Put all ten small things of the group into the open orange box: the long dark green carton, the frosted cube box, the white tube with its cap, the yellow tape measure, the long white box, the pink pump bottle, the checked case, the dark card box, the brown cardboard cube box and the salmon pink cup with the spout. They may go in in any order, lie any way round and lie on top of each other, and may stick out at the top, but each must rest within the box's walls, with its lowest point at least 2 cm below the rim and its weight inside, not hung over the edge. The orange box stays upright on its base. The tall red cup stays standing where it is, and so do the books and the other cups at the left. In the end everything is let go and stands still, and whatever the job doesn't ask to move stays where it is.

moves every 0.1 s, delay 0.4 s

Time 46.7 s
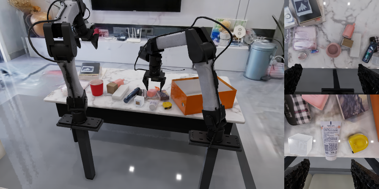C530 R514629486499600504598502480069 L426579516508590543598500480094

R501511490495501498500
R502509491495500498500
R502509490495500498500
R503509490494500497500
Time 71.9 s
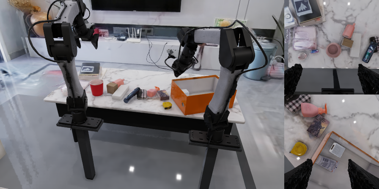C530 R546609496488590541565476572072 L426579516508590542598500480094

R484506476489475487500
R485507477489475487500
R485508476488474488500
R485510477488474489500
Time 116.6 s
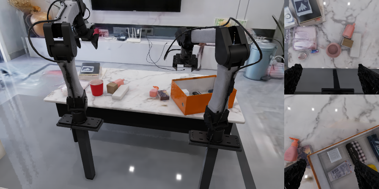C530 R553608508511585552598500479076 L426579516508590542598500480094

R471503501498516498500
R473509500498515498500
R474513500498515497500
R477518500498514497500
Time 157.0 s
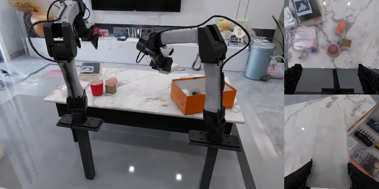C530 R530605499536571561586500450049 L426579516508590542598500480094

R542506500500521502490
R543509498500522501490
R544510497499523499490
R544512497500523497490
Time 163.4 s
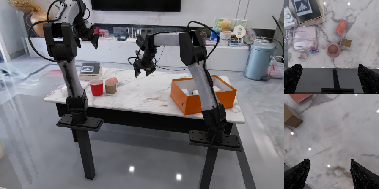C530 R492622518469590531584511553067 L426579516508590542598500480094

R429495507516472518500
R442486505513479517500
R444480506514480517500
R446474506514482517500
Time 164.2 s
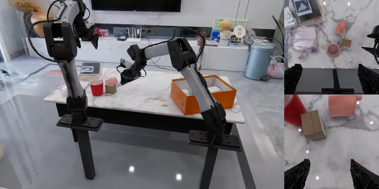C530 R470633523447579531557507582067 L426579516508590542598500480094

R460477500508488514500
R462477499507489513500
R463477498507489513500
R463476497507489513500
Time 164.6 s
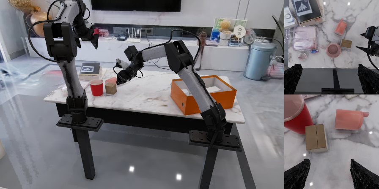C530 R463634525442575532551503586067 L426579516508590542598500480094

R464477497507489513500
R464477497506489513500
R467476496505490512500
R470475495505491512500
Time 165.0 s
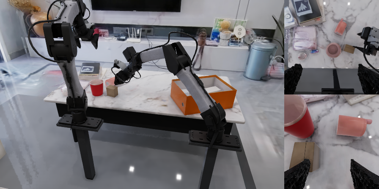C530 R460634526439572533548501588067 L426579516508590542598500480094

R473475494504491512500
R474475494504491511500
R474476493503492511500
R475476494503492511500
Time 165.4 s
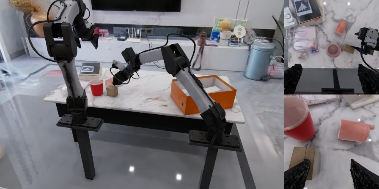C530 R458635527438571533546499589067 L426579516508590542598500480094

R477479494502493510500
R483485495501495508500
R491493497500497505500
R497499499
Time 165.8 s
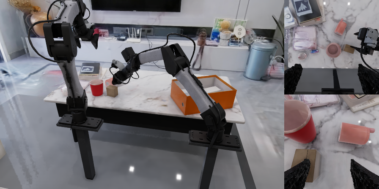C530 R455632527434568532543499590067 L426579516508590542598500480094

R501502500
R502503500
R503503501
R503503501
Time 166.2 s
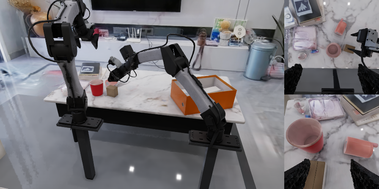C530 R450628525428562530538500592067 L426579516508590542598500480094

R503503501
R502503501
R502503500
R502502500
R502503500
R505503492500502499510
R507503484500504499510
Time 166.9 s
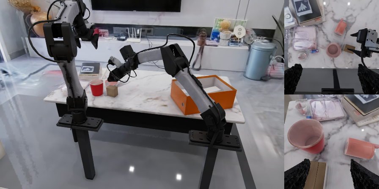C530 R450628525428562530538501592067 L426579516508590542598500480094

R509500481500505498506
R503476488504504501500
R501467490506504502500
R503469492506504502500
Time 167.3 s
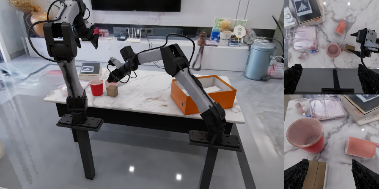C530 R452635523430565528539503592077 L426579516508590542598500480094

R505470493505505502500
R503466494506505503500
R501462495507505504500
R501462495507504504500
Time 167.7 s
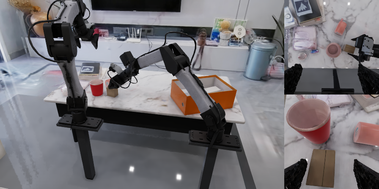C530 R453638518431567528541504591077 L426579516508590542598500480094

R501463496507504504500
R501464499507503504500
R500466501506503504500
R500466502506502504500
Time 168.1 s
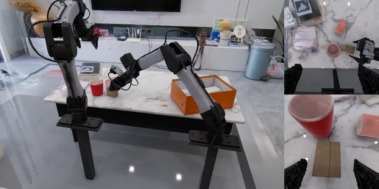C530 R454638515433568530544504590077 L426579516508590542598500480094

R500466502506502503500
R500467501506502503500
R500467501506502503500
R499469501505501503500
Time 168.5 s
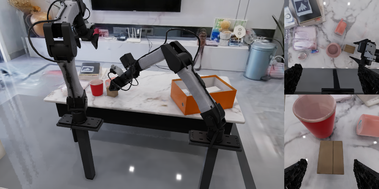C530 R455637514433567531545504589077 L426579516508590542598500480094

R499477501504501502500
R500490501
hold
R500504500
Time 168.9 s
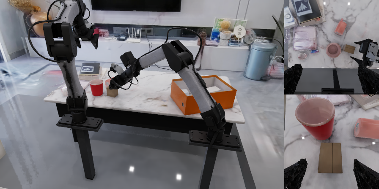C530 R455632514432565534546502589077 L426579516508590542598500480094

R500504500
R500504500
R500504500
R500504499
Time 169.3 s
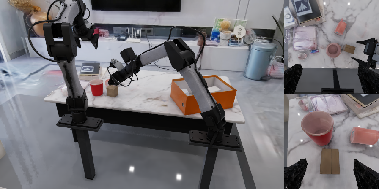C530 R454628515431563536547500588077 L426579516508590542598500480094

R500504500
R500504500
R500503500
R500504500
R497515501
R494526502
R491536503
R489546504
R490545504
R491538505
R493522506
R495511506
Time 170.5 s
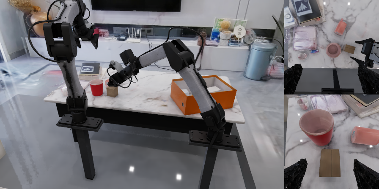C530 R453634515431564535546500589077 L426579516508590542598500480094

R496505506
R496505505
R497506504
R497507504
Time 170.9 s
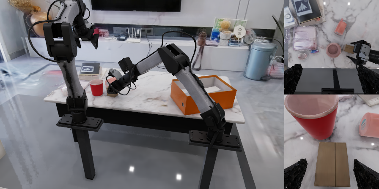C530 R452642515432565534546501589077 L426579516508590542598500480094

R498506503500500501460
R498505502500500501460
R499501502500500501462
R499498501500500501481
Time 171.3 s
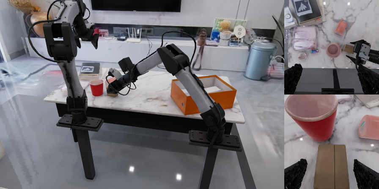C530 R451642516432564535546500589077 L426579516508590542598500480094

R500499501500500501486
R500499501500499500486
R500499501500499500486
R503480501
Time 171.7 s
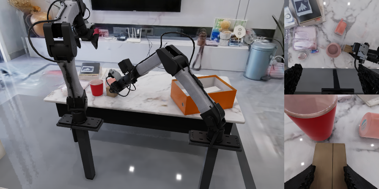C530 R451644516432564535546501589034 L426579516508590542598500480094

R506462499
R522448497499502499490
R538434494499505499490
R535437495501504500490
R547440496500507499490
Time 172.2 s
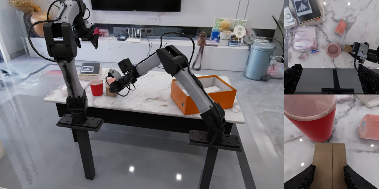C530 R450643516432564535546501589034 L426579516508590542598500480094

R556453495498508498490
R569464489495510494490
R574460489495512494490
R566460490497513496490
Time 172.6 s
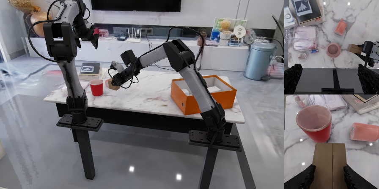C530 R457626516431562538549500587034 L426579516508590542598500480094

R558464489497513496490
R554476488496513496490
R554485487495513495490
R557491487495514495490
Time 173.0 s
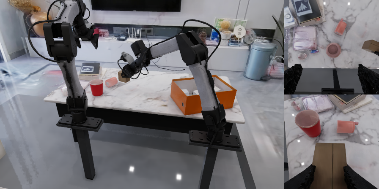C530 R475615516438565543558501582034 L426579516508590542598500480094

R558490488496515496490
R558490488498516497490
R558491488499516497490
R557493488499516498490
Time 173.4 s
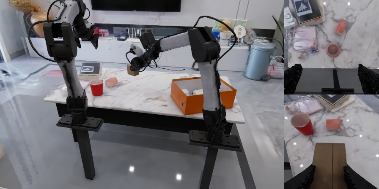C530 R488608515444567549567501574034 L426579516508590542598500480094

R557495489499516498490
R557496489500516498490
R557497488500515498490
R556496488501515499490
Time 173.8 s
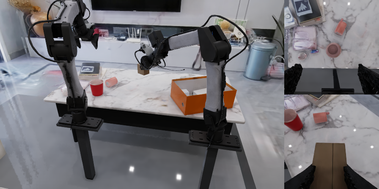C530 R502606514453568556577501564034 L426579516508590542598500480094

R555495489502515500490
R554495489502514500490
R552495490503514500490
R551494491504513501490
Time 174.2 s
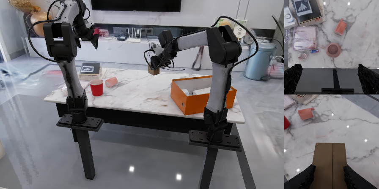C530 R517606513462568562585500552034 L426579516508590542598500480094

R550495490504513501490
R536494492504509501490
R532496492504508501490
R529499492504506501490
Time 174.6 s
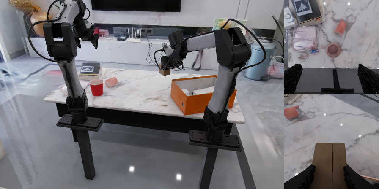C530 R532606512470568567591500541034 L426579516508590542598500480094

R531501491504507500490
R523498492504505500490
R517498493504503501490
R516499493504502501490
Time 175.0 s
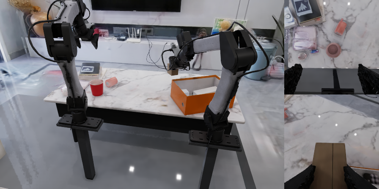C530 R542607511476567571595500532034 L426579516508590542598500480094

R516501492504502500490
R514501492504501500490
R511499493504500500490
R512499493504500500490
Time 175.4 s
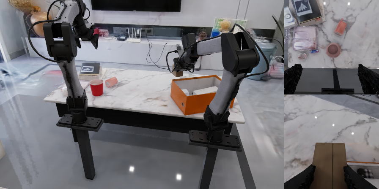C530 R548608511480566572596500527034 L426579516508590542598500480094

R511498493504500500490
R508498492503499500490
R505497492503498500490
R503496492503498500490
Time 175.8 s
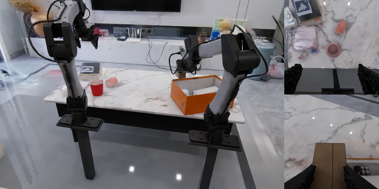C530 R552610511482565574597500523034 L426579516508590542598500480094

R502496492503498500490
R502496492503498500490
R502496492503498500490
R502496491502498500490
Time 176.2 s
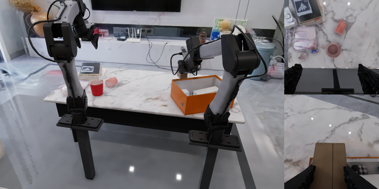C530 R553611511483565574598500522034 L426579516508590542598500480094

R502496493
R501498497
R500502497
R500504498
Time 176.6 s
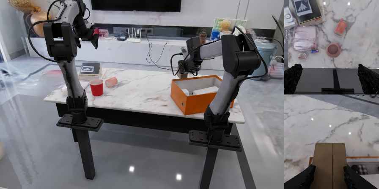C530 R554610510483564575597500523034 L426579516508590542598500480094

R500502499
hold
hold
R514500499
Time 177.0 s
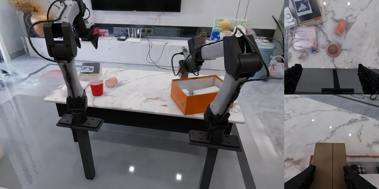C530 R554609509482563575597500524034 L426579516508590542598500480094

R526500498
R536502496
R535503494
R531508493499496500490
R529511493498495500490
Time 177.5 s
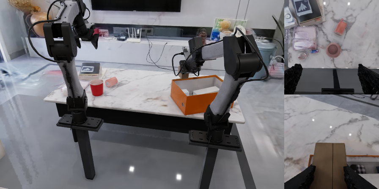C530 R558609509483563576597500522034 L426579516508590542598500480094

R527516493498495500490
R525517495499494501490
R523522496499494501490
R523524499499494501490
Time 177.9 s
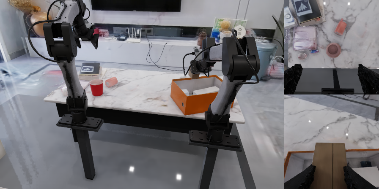C530 R573610508485562577598499519034 L426579516508590542598500480094

R520529500499494501490
R518532501500495501490
R510532502500495501490
R504530503501495501490
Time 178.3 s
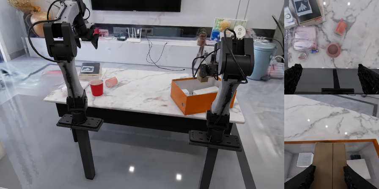C530 R584615506485563576598500520034 L426579516508590542598500480094

R499518505502496500490
R498509505502497500490
R498502505502497501490
R497503504
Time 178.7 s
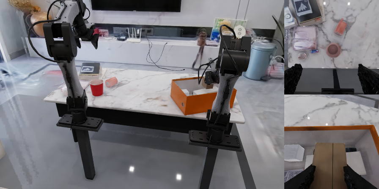C530 R590626505483564575598501521034 L426579516508590542598500480094

R497505502499498502521
R497506501498499502521
R498505501498499501515
R498503501
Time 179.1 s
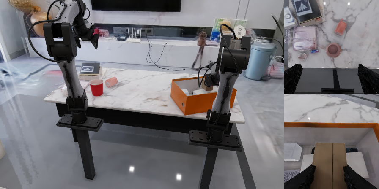C530 R590626506483562576597499523034 L426579516508590542598500480094

R499501501
hold
R499488501 L504512507500502500500
R499478501 L508523515500504500500
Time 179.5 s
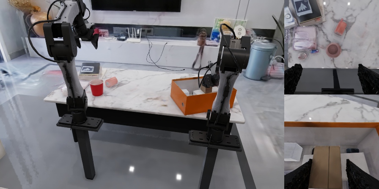C530 R589628506481563575597500524054 L426579516508590542598500480094

R501464499 L512533521501507499500
R502454496499501500500 L515534527503509499500
R507453486495504501500 L516533531505510498500
R514459476491507501500 L518532533506511498500
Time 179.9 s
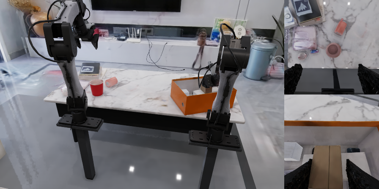C530 R589627507481563575597501524054 L426582516509591541598500480094

R519471467486510502500 L518533534506512498500
R520479461483511502500 L518534534506513498500
R520482460482512502500 L518534534506513497500
R520482460482512501500 L519534533506513497500
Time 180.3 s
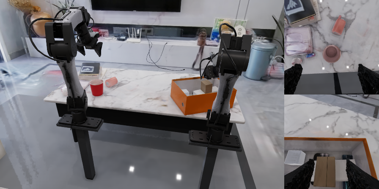C530 R592612507483562576598500522054 L429593522512591539596499473094

R519481460482513500500 L520534533506514497500
R518480461482513499500 L520534532506514497500
R518480460482514499500 L520535532506514497500
R518481460482514499500 L520536531506513497500
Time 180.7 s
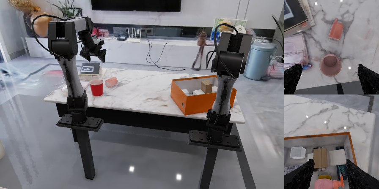C530 R599604500488571570599505512054 L433605529517590540593499463094

R518484461482514500500 L520534529506512497500
R516489463482514500500 L518530526506511498500
R513493466483512501500 L516524522506510498500
R508499472486509501500 L513515516505507498500
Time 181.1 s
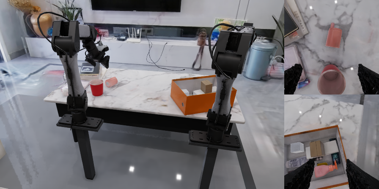C530 R606593493497577564600503500054 L437616537522589539589498453094

R507499475488508501500 L511513512504506498500
R506499476489508501500 L511514510503506498500
R507496478491508500500 L511517509501505498500
R507495479492507500500 L510518507500505498500
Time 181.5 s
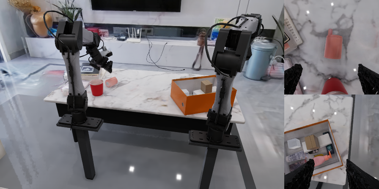C530 R610588488504582556600502491054 L440624543526588541585500447094

R506497480492507500500 L510516506500505498500
R506497482492506500500 L509514505501505498500
R505497482492506500500 L509514505501505498500
R506497482492506500500 L509515504500504498500
